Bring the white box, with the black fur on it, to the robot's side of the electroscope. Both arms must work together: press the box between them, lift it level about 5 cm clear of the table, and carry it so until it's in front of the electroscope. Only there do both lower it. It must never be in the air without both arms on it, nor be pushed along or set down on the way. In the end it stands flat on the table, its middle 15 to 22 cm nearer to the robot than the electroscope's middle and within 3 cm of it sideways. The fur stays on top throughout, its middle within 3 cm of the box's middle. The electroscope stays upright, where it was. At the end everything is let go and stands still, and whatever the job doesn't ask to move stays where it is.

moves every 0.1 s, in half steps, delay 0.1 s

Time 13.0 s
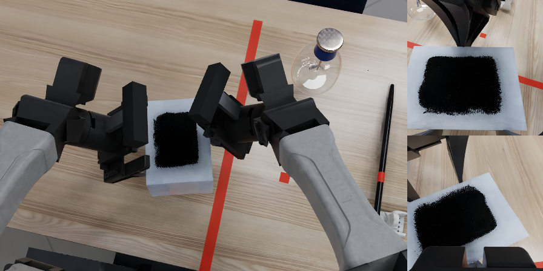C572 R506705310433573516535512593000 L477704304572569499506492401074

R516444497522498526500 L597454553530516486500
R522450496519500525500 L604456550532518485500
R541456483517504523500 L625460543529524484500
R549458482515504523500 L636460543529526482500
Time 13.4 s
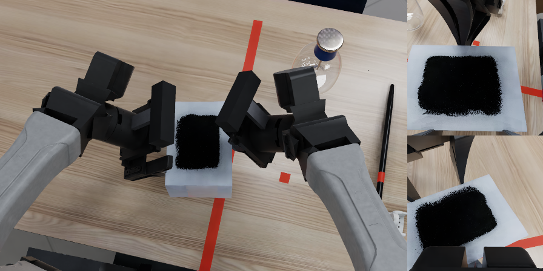C572 R515704307434572523543510590000 L487703304571570493498492400074

R549458482513504522500 L638460545528526480500
R548462478511504522500 L638460543528524480500
R551464479511504522500 L641462538527524480500
R550466477510502520500 L643464532523524483500
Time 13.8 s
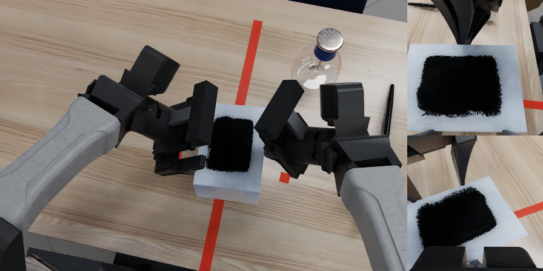C572 R529703305437572531553510584000 L500704305570570484486491401074

R545468480510500520500 L637464531521522483500
R543468489510500520500 L635464529521520483500
R540470494511498522500 L634466525521518483500
R532472497509496523500 L627468523521516481500
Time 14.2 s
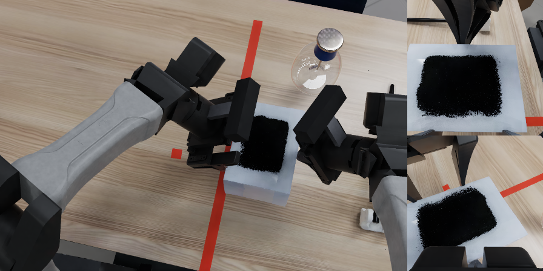C572 R543703304441572537561509579000 L514704307568570477476491403074

R534472497509496523500 L633468521521516481500
R537474501507496523500 L635466521521516481500
R516472501507494523500 L616466519521512481500
R513478501507492523500 L614472517522510479500
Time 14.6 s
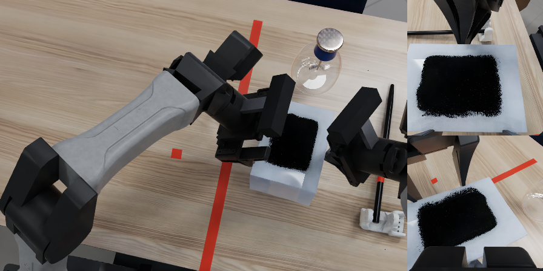C572 R555703304444571542566508575000 L526704309567569473470492405074

R509486502509492523500 L611476514520510479500
R500512500507492523500 L605502513522510479500
R489536494505494524500 L592526510522508479500
R469546490503490524500 L572536503521506481500
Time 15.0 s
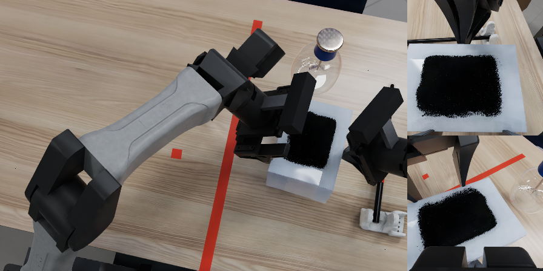C572 R562705305444571543567507574000 L533706310566569472468492406074

R465550487503490524500 L566540503519506482500
R467540490503492522500 L571530508522508479500
R471530496506492521500 L572520512524508477500
R471522498506494521500 L572514514524508477500
